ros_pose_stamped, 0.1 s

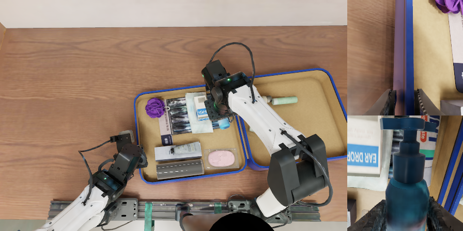R 314 -127 125, 10 -9 -99, 27 -96 11, 35. L 206 160 44, 64 -16 -75, 13 -94 31, 15. Camera 18 16 914, 34 2 -94, 1 -100 -2
right_pose: {position: {x: 0.3136, y: -0.1273, z: 0.1251}, orientation: {x: 0.988, y: 0.138, z: 0.044, w: 0.051}}
right_gripper: {position: 0.0347}
left_pose: {position: {x: 0.2058, y: 0.1598, z: 0.0437}, orientation: {x: 0.929, y: 0.114, z: 0.329, w: 0.125}}
left_gripper: {position: 0.0146}

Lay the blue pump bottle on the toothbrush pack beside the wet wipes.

right_pose: {position: {x: 0.3350, y: -0.0791, z: 0.1384}, orientation: {x: 0.992, y: 0.107, z: 0.068, w: 0.023}}
right_gripper: {position: 0.0277}
left_pose: {position: {x: 0.2057, y: 0.1598, z: 0.0435}, orientation: {x: 0.929, y: 0.115, z: 0.329, w: 0.126}}
left_gripper: {position: 0.0075}
